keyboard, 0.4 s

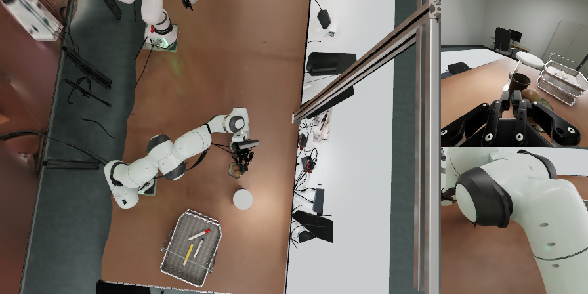R 142 1362 4, 11 29 -95, -92 -33 -21, 5. Camera 1531, 0 100 10, 100 0 0

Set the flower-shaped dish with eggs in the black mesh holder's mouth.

> d14 r6 s21 e3 x5
